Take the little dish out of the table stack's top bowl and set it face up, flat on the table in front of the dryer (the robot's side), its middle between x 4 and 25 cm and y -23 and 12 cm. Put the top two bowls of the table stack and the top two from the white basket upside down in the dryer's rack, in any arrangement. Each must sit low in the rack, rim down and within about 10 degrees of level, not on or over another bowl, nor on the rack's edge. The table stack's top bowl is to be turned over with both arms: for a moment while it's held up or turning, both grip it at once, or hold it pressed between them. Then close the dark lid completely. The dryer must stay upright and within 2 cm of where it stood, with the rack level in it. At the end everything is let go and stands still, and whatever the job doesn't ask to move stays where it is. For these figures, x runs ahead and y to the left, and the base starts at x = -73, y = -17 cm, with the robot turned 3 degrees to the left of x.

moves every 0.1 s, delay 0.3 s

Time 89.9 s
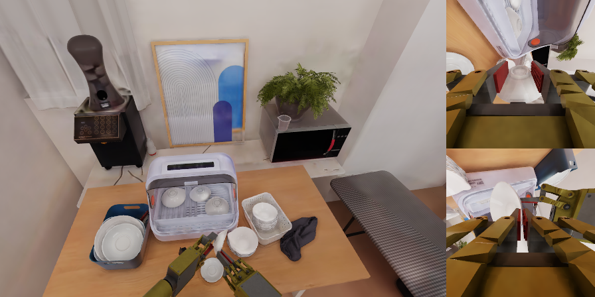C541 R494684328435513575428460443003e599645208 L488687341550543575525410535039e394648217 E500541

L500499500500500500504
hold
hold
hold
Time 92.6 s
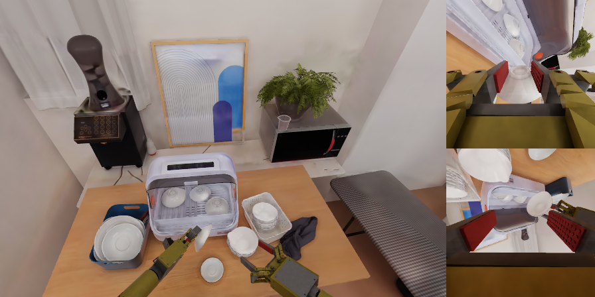C541 R520680331432531566428487432080e613641205 L472684347536550579554420526039e386649225 E500541

R515496506503496492500e541485532 L496499512506502519500e525500500
R504499500501499498500 L496499512506502519500e526500497
L495500511506501519500
L495500511506501520500
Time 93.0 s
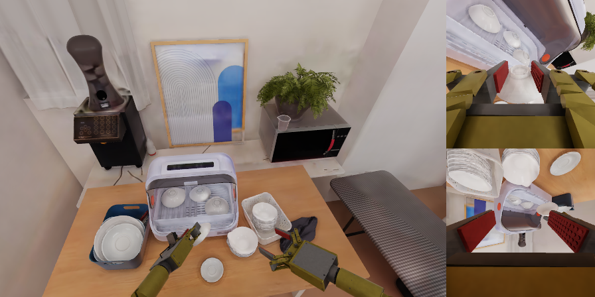C541 R532676338435541564431502428081e639637222 L470685352523551583577439516039e392650230 E500541

L495501511506501520500
Re505498506 L495501512506502520500
Re506497506 L495500512506502520500e512499508
L495501511506502520500e513499507
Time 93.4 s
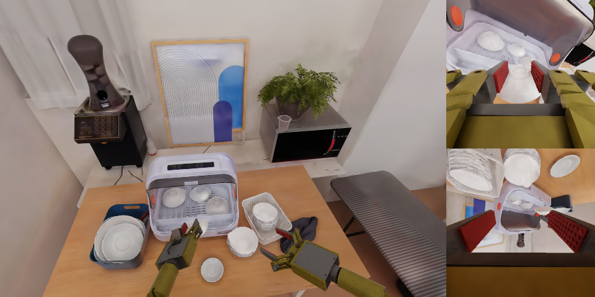C541 R533676337435541563431503427081e642636224 L468686356511549587591461511039e400650232 E500541

L494501511506501520500
L497499507504501511500
L500499502
hold
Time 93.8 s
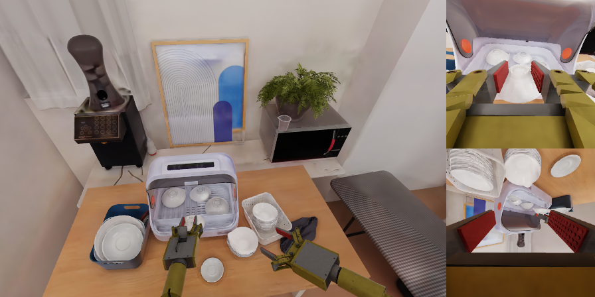C541 R533676337435541564431503428081e643635225 L465686362498541591600493505039e405650236 E500541

hold
hold
hold
L496503522
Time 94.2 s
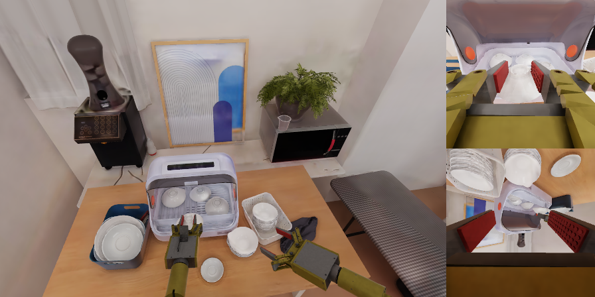C541 R533676337435541564431503428081e643635225 L465686363496538592600499504039e406650239 E500541

L492507544
L490507551
L490506551
L491510542
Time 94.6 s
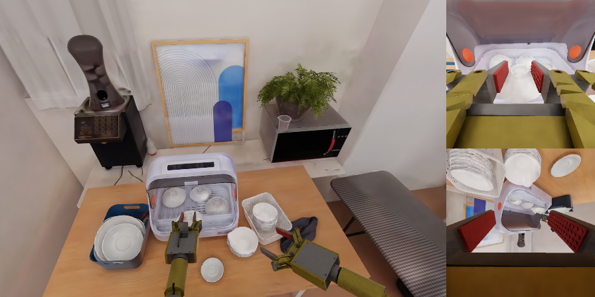C541 R533676337435541564431503428081e643635225 L464687369497538592600500504039e406650243 E500541

L492514534e496492537
L494522517e494493528
L496525507
L498525500
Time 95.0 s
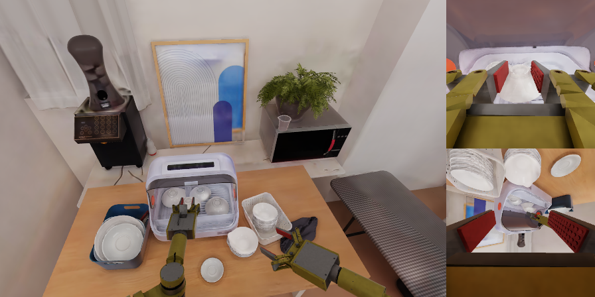C541 R533676337435541564431503428081e643635225 L460692388497538592600499504039e406648257 E500541

L499523497
L500517497
L501512497
L500508497
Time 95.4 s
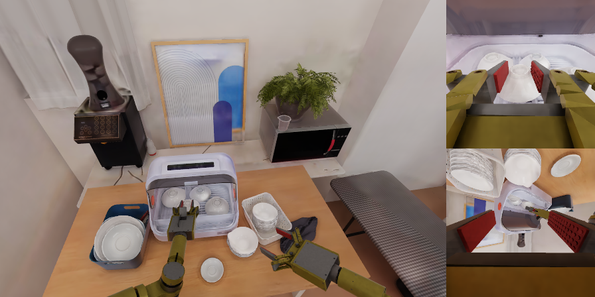C541 R533676337435541564431503428081e643635225 L458703391496538592600499505039e405646265 E500541

L500505499
L500503500500500500514
L500500500500500501513
L500500500500500501510
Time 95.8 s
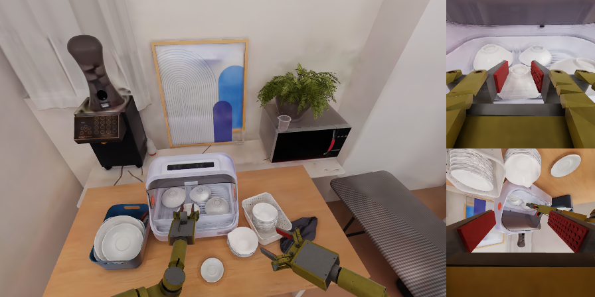C541 R533676337435541564431503428081e643635225 L458708390496538592600499504039e406645266 E500541

hold
hold
hold
hold
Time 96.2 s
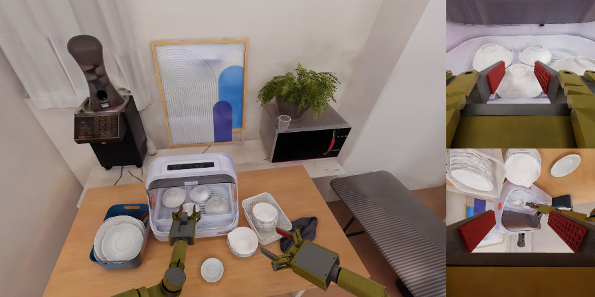C541 R533676337435541564431503428081e643635225 L458709390496538592600500504050e406645266 E500541

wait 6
L501491497
L501482495
L503472488
L504465483
L506467474499499499494
L509467468498499498494
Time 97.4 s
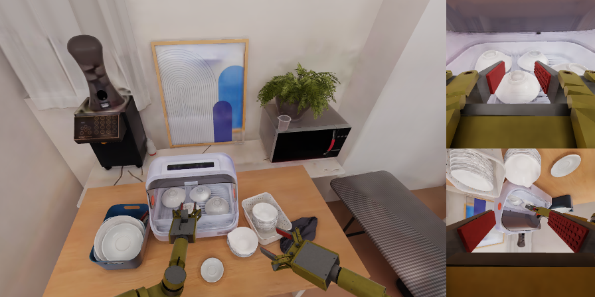C541 R533676337435541564431503428081e643635225 L460704390496538593600500504050e406646264 E500541

L512472463497500498488
L513475460497500499488
L511473469494499499488
L509467480492499498488
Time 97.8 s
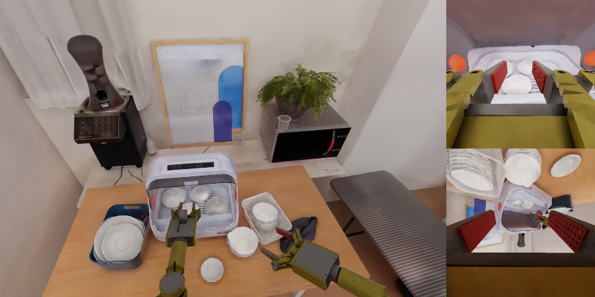C541 R533676337435541564431503428081e643635225 L462687377496539592600500505042e406649252 E500541

L506459493489498498488
L505451504487498497488
L505453511488499497491
L502455515489498498493e518481566
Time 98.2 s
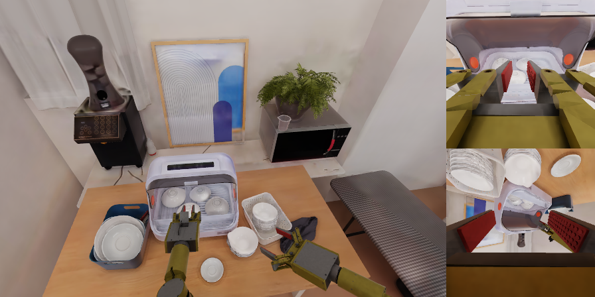C541 R533676337435541564431503428081e643635225 L465674366495549587600501506022e413648245 E500541

L502465523490498498495e501479578
L499472532493499499500
L498478536495499499500
L498483539496500499500e494473551
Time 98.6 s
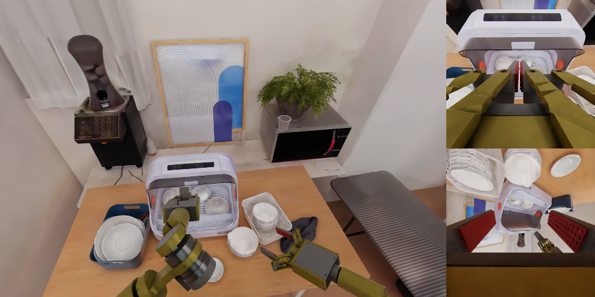C541 R533676337435541564431503428081e643635225 L467657370494565575600499508001e426642261 E500541

L497490523e494484528
L498495507
hold
hold
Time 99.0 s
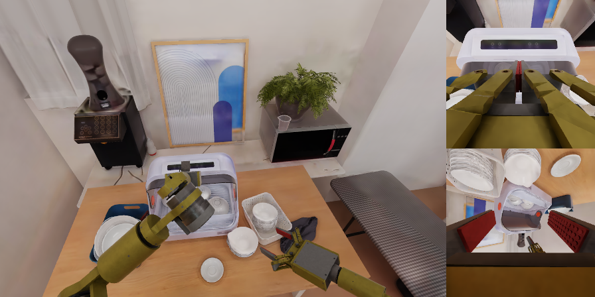C541 R533676337435541564431503428081e643635225 L467649384495571570600499509000e425632283 E500541

hold
L500505501
L500511502
L499514502e484500509
L499514502500499500500e481498512
L498512503
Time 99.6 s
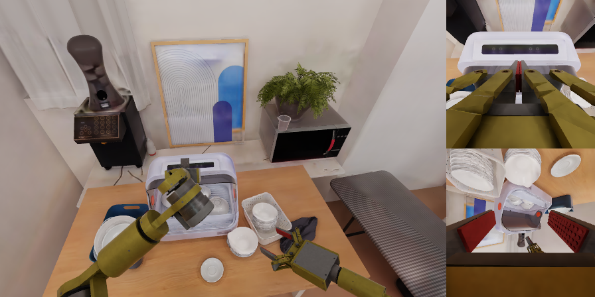C541 R533676337435541564431503428081e643635225 L466649385494571570600499509000e424631285 E500541

L499511502
L500508496502500501500
L501505492503500501500e490505498
L502507484504500501500e489509491
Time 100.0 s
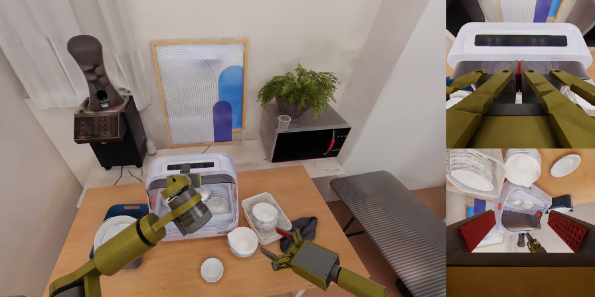C541 R533676337435541564431503428081e643635225 L466656386494571570599499510000e419632287 E500541

L502508479507500501500
L503513474508500501500
L503516472508500501500
L503520473508500501500e496520458
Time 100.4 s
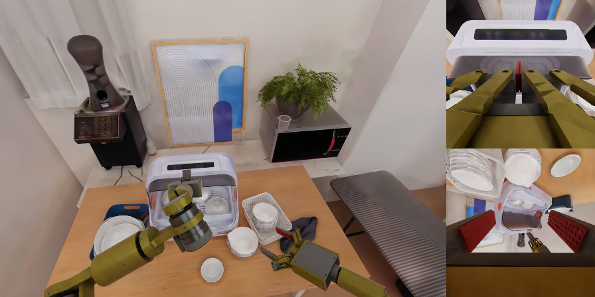C541 R533676337435541564431503428081e643635225 L467658382493566575599499510000e415635283 E500541

L504522474508501502500e498519452
L503525475508500502500
L502526478508500501500
L502527481509500502500e494509464
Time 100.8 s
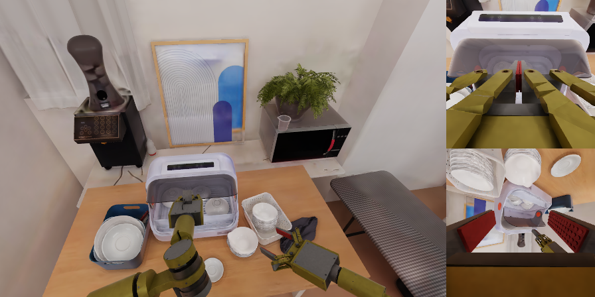C541 R533676337435541564431503428081e643635225 L468664371492555583599499511000e411643269 E500541

L501528483509500502500e497507466
L501530486508501501500
L500531488508500502500
L500531492509500502500e506500485
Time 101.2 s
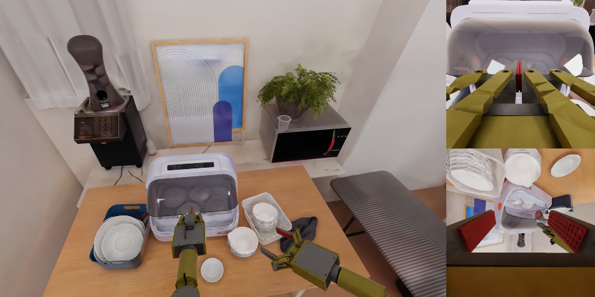C541 R533676337435541564431503428081e643635225 L469675363491543590599499511000e408648255 E500541

L501530496509500502500e511499487
L500528497508500502500
L500524500507500502500
L500517502504500502500e514497500
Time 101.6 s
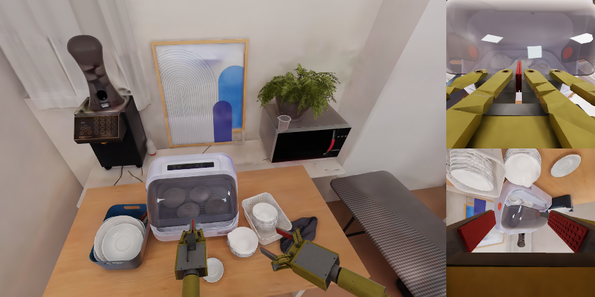C541 R533676337435541564431503428081e643635225 L469689358490530595599499511000e409649249 E500541

L501510502502501501500e511498494
L498509501502500500500
L499508501502500500500
L500506503502500501500
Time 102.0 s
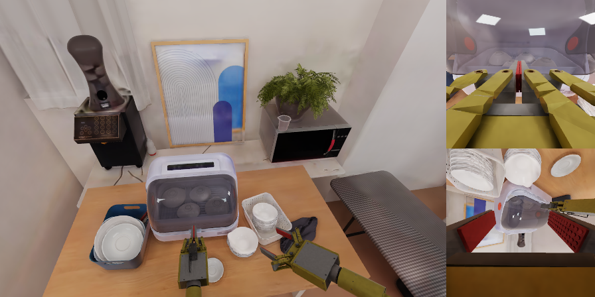C541 R533676337435541564431503428081e643635225 L469698359490522597599500511000e414648250 E500541

L500507502502500501500
L500504501
Le504499497
Le503499495
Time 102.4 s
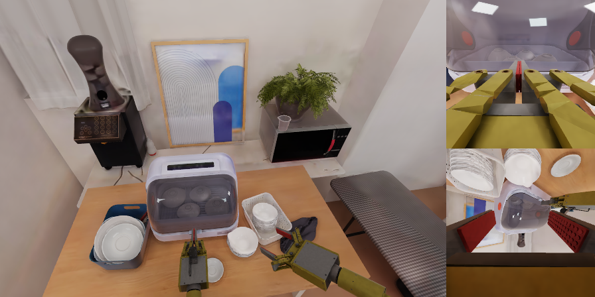C541 R533676337435541564431503428081e643635225 L469702358490519598599500511000e417647251 E500541

hold
L500493494
L501487487
L496484483499503499540
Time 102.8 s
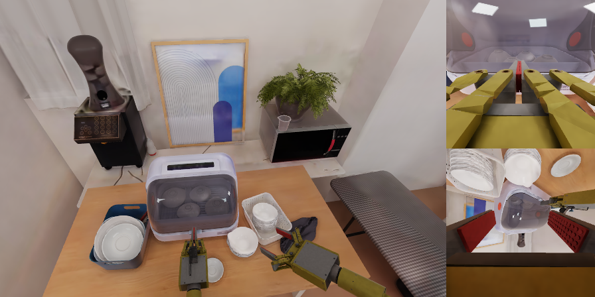C541 R533676337435541564431503428081e643635225 L469702359490518598599500510000e417647250 E500541

L492484481497507499540
L488482480497509499540
L485482478496509500540e456501455
L484482478496509500540e460496453
